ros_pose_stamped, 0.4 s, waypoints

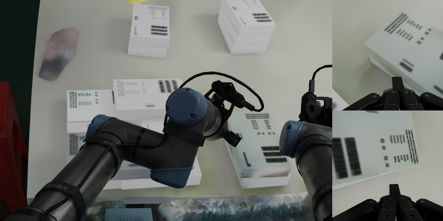R 774 -510 109, 53 24 -81, 84 -17 51, 0. L 768 -326 102, 45 -51 -73, -75 -66 0, 1. Camera 6 0 924, 71 -15 -69, -11 -99 11
right_pose: {position: {x: 0.7741, y: -0.5104, z: 0.1090}, orientation: {x: 0.707, y: 0.636, z: 0.294, w: 0.093}}
right_gripper: {position: 0.0000}
left_pose: {position: {x: 0.7676, y: -0.3263, z: 0.1015}, orientation: {x: 0.849, y: -0.383, z: 0.332, w: 0.151}}
left_gripper: {position: 0.0006}

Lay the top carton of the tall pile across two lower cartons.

right_pose: {position: {x: 0.7743, y: -0.5089, z: 0.0847}, orientation: {x: 0.707, y: 0.636, z: 0.295, w: 0.093}}
left_pose: {position: {x: 0.7676, y: -0.3294, z: 0.0848}, orientation: {x: 0.849, y: -0.383, z: 0.332, w: 0.151}}
left_gripper: {position: 0.0002}
